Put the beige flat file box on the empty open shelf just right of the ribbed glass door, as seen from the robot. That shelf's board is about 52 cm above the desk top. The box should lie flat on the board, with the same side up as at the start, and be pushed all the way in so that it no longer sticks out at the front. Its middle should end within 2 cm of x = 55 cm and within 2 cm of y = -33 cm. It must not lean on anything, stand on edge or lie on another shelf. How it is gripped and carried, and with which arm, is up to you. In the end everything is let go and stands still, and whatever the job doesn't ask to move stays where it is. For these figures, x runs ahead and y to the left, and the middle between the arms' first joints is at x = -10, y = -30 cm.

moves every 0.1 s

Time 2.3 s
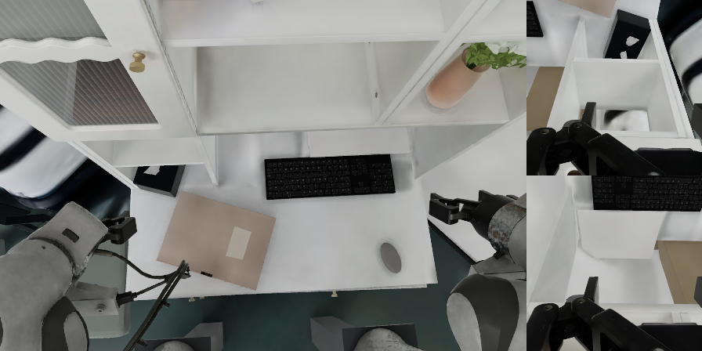C574 R595678286499589547400501495089e585634136 L428679277500589546400502496089e448635129

L499520502497494498500
L498540505494489496500
L497562508491482493500
L496577511489478492500
L496584513487476491500
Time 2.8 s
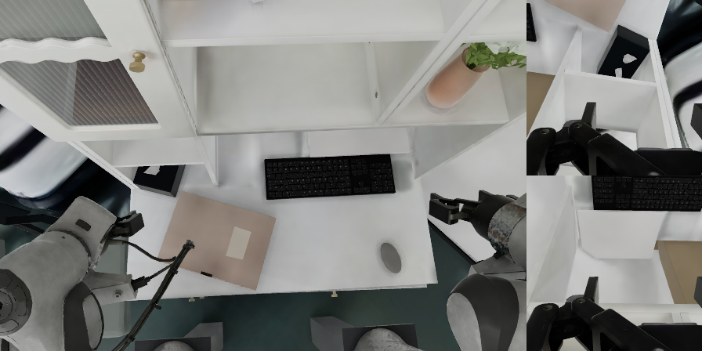C574 R595678286499589547400501495089e585634136 L428696278499592539402507481089e450629135

L496586514486475491500
L496586515486474490500
L496586516486474490500
L496587516486474490500
L495588516486474490500
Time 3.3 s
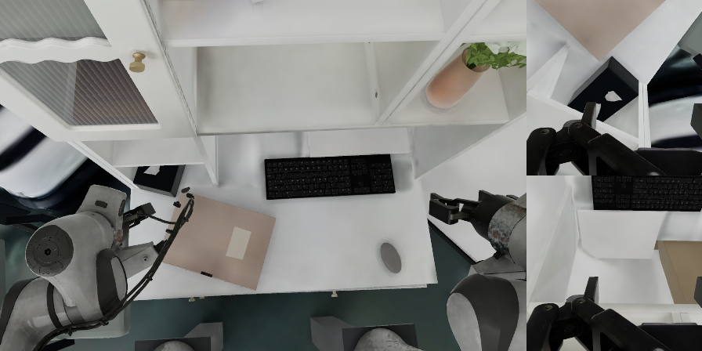C574 R595678286499589547400501495089e585634136 L427727280501597524414513451089e449613162

L495589517485474491500
L495589519485475491500
L495589521485475491500
L496590523485475491500
L497591524485475491500
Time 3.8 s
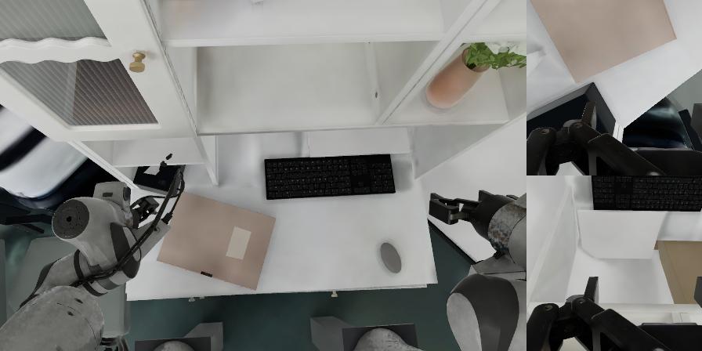C574 R595678286499589547400501495089e585634136 L425757283508599509435512425089e442609202

L497592524486475491500
L496593524486476491500
L497594524487477491500
L496587522488479492500
L495580521490481493500
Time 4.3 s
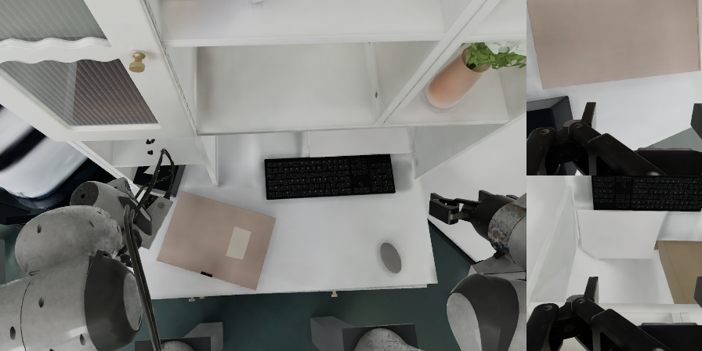C574 R595678286499589547400501495089e585634136 L424787286518598495461503408089e436623238

L496559519493486494500
L499540517496489495500
L501520515498493497500
L503507512500495497500
L504499510500497498500
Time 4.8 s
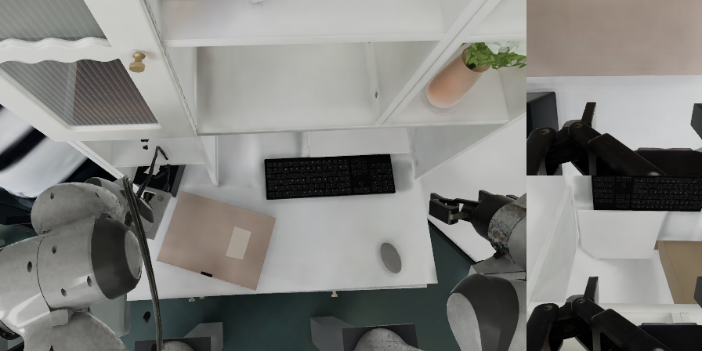C574 R595678286499589547400501495089e585634136 L423801289521597492470499405089e432635250

L505497507501497498500
L505497506500498498500
L505497505500498498500
L504497504
L502497503
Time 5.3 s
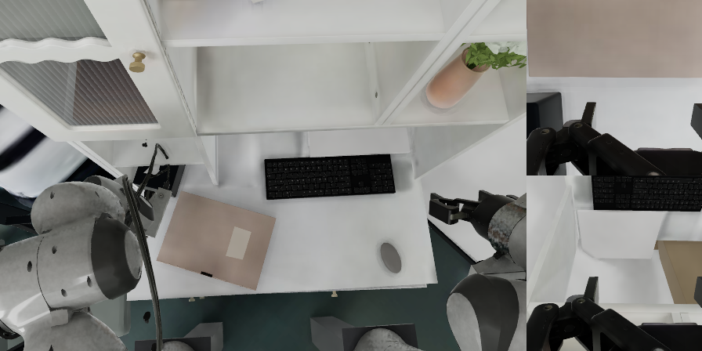C574 R595678286499589547400501495089e585634136 L424801291522597492471499404089e432635250

L501498501
hold
hold
hold
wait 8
R488511503498498496500 L500510499
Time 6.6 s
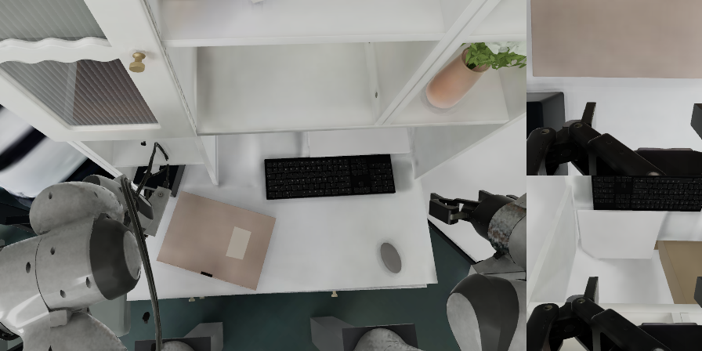C574 R595679286499589546400501495089e584633137 L424800291523597493472500404089e431636250

R475522506497496492500 L500521499
R457537511494493487500 L500535499
R445548515493491483500 L498548500
R439554518492490480500 L500554501
R438557519492490479500 L502555502
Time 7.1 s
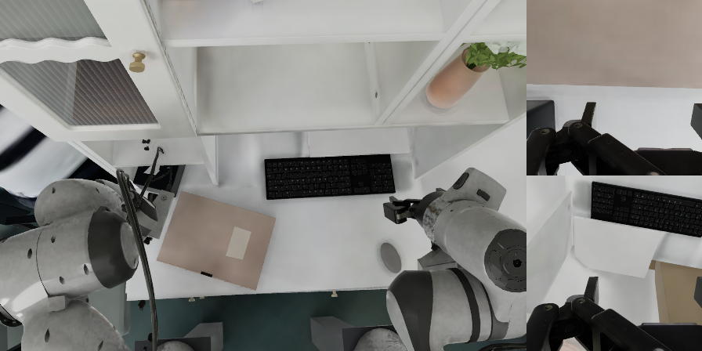C574 R578692288510591540403518484089e583628143 L426809289524597492473499404089e429641254

R438558518492489479500 L510543500
R438559516493489479500 L516530499
R438560510494488479500 L527518495501503502500
R437560505496487478500 L535511490500504502500
R440559497499486479500 L544508482499504502500
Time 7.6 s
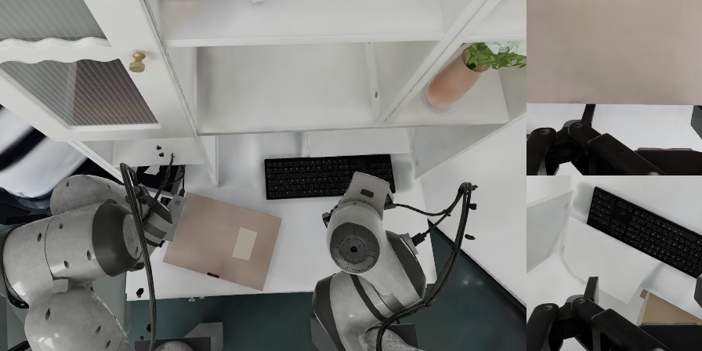C574 R556715289529588537415542467089e575616161 L435816288525596492472499404089e429647258

R443559491501485479500 L550507474497504503500
R450559480504484480500 L552507468496503504500
R454558472507483481500 L552506466496502505500
R460555461510482483500 L550506464496500505500
R467554453512481484500 L548505463496499505500
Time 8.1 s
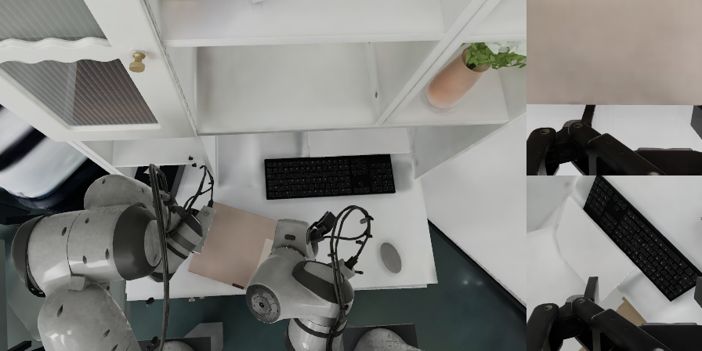C574 R537738278541576550438564454089e563614170 L455816277524596487470494405089e437647260

R476550446514481486500 L546505461495498505500
R483546442516481486500e474520473 L544506459495497505500
R489542439518481488500e478525462 L543507458495496505500
R492538439520481488500 L543507456494495505500
R495534439521481488500 L542507455495493505500
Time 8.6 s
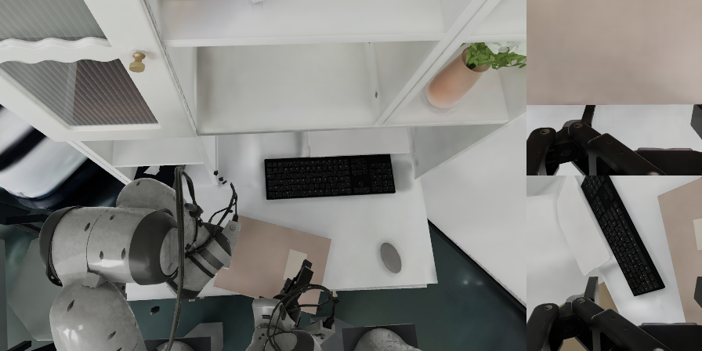C574 R529757251536560571461579452089e556621161 L473816263523595481476487404089e444649261

R495532441522480488500 L541507455497492504500
R493533441523481488500 L541508456499490504500e474544520
R489535442523482488500 L541508455499489502500
R489542446523484488500 L534509463499489501500
R489549451523487489500 L528510470499491500500
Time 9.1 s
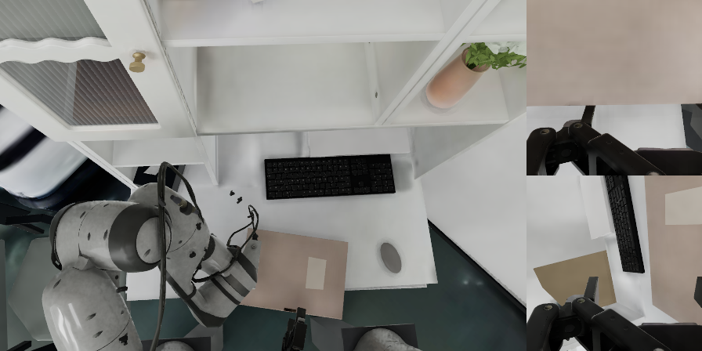C574 R528771225521538590484592464089e555638141 L487815248522596481487484402089e439658265

R492558461522491490500 L514505483500494500500
R495566469522495490500e493613443 L502498492500496500500
R498572481521500491500e491621453 L481488501e490479491
R500576489520503492500 L464480508e489458481
R502578499518506493500 L444472512
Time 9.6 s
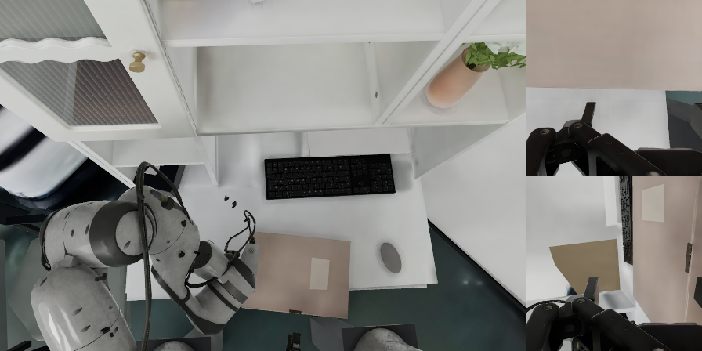C574 R528792212518517597495599484089e554669124 L485814245524595481493483402089e432660265

R505579505517509493500e488623492 L428466515
R506570507514510494500e490608502 L419463517502503501500
R505560507512509495500 L415460518502504501500
R502541504509506496500 L416459517502504501500
R502525501506505497500 L418459517502504501500e522434445
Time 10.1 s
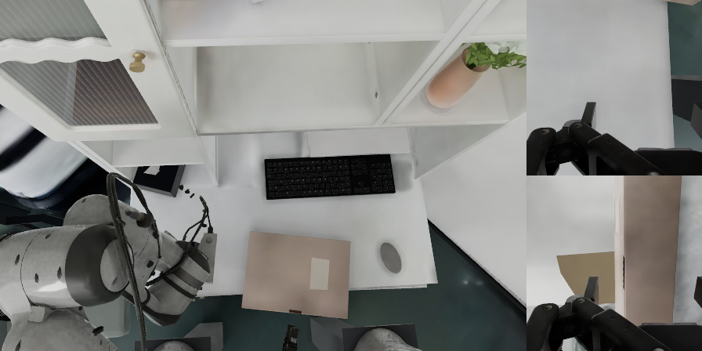C574 R530813215524502597498600498089e552700122 L456804252524595482495483402089e429637250

R501512498503504498500 L421459517502504501500
R502504495501504498500e502511501 L423460516501504501500
R503501495501504498500e504507500 L425461515501504501500
R503500496501504498500 L427463514500503501500
L437468514
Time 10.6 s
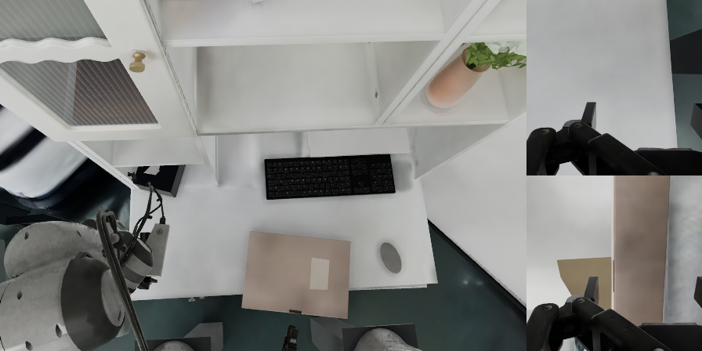C574 R531815214528501596500600499089e552704123 L426791257524596483492484402089e431622235

L445474514
R498500502 L461482512
R499500502 L472489510
Re509504497 L485495507
Re509503497 L492498505
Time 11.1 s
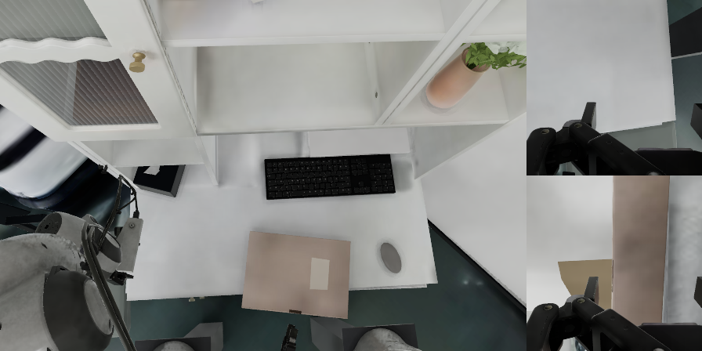C574 R530815215529500596500600500089e552706123 L413784259524596484492485401089e430619229

L495500504
L496500504
L496500504
L496500504
L496500504
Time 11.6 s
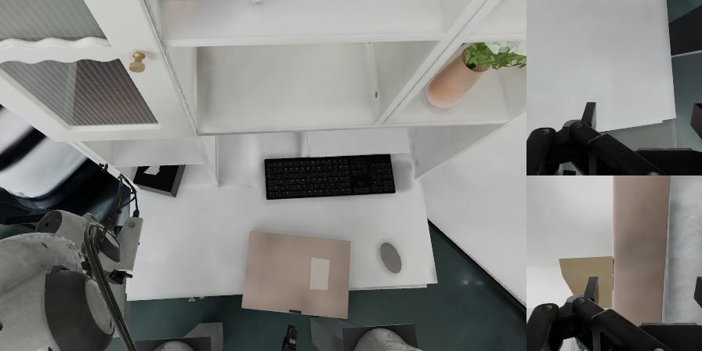C574 R530815214527500596500600500089e555706122 L413784260524596483491485402089e430619229

L497501502
L498501501
L499502499
L499502499
L500502499
L500502499
L500502500
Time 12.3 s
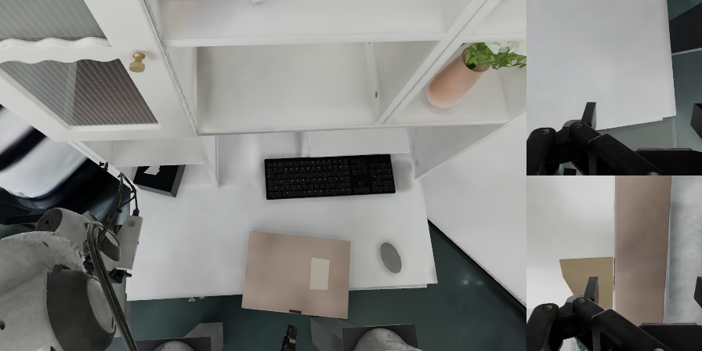C574 R530815215528499596500600501089e554706122 L412784260523596482491484402089e430619230

hold
hold
hold
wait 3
R500500508
R499500517
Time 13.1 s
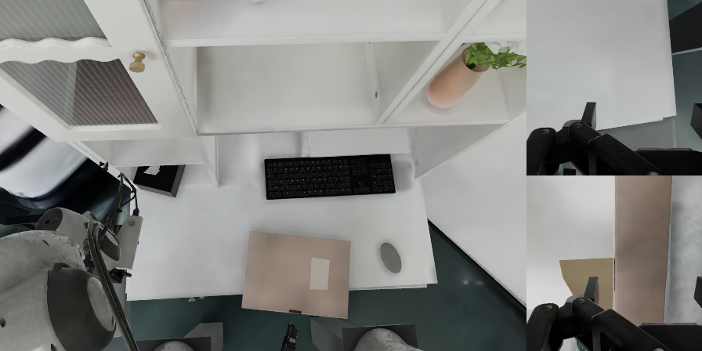C574 R530815215528499596500600501089e554707123 L412784260523596482491484402089e430619230

R500501529499501500500
R501501537
R502501541
R503501541
R503501536
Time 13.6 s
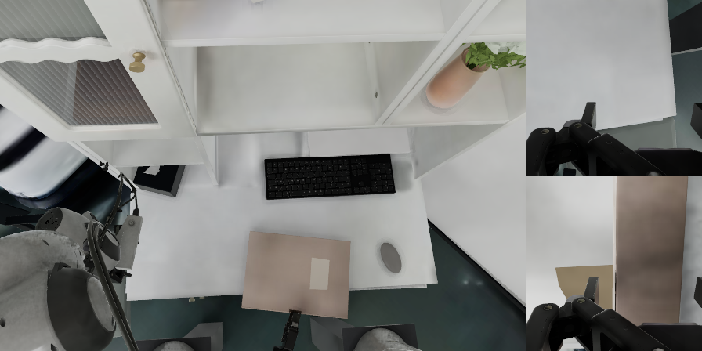C574 R533815227531500595500600500089e551708124 L412784260523596482491484402089e430619230

R502501531
R499501521
R496501513
R494501508500498501460
R493501505500498501460
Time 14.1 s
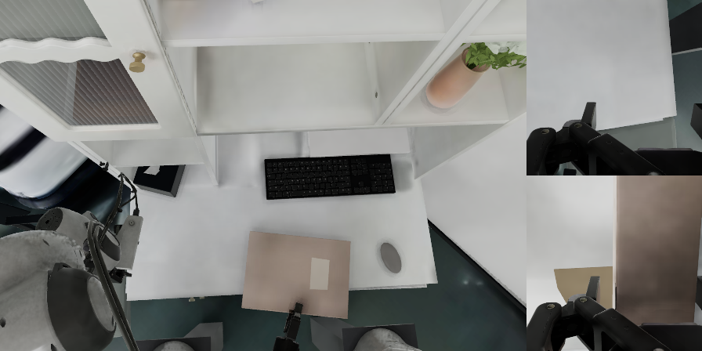C574 R534815232531500595500600500081e551709125 L412784261523596482491484402089e430619230

R494500504500498500460
R496500504500498500460
R497500503501498500460
R498499502501499500460
R498499501501499500460
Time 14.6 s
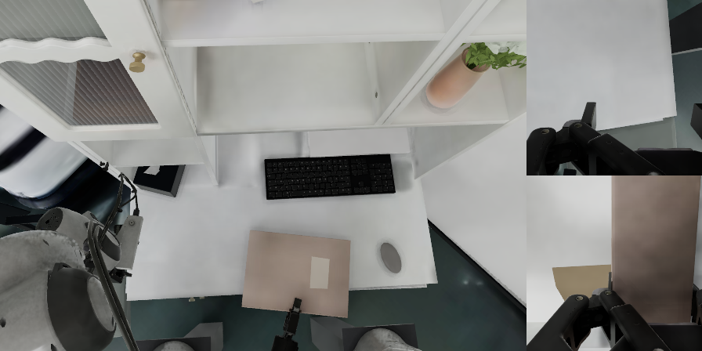C574 R534815233530501595500600499056e551710125 L412784261523596482491484402089e430619230

R498498500501499500460
R498498500501499500460
R498498499
R498498499
R499498499
hold
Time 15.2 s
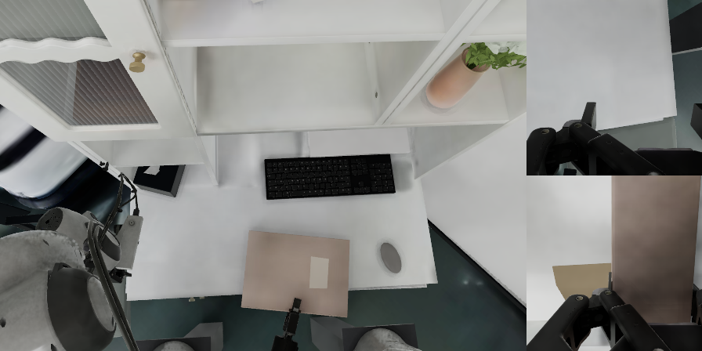C574 R533815233529501596500600499056e551710125 L412784261523596482491484402089e430619230

R500487501
R500476503
R499456508
R500438511
R499424516
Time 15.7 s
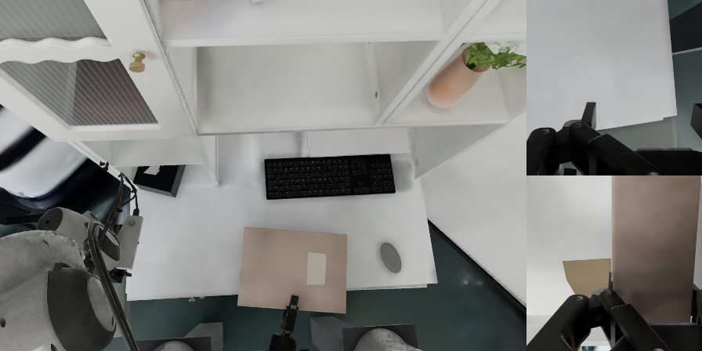C574 R530805237527498596499600503055e553706123 L412784261523596482491484402089e430619230

R499415519497501499490
R501411520497502499490
R504410520496502499490
R506411518496502499490
R507413517495502499490
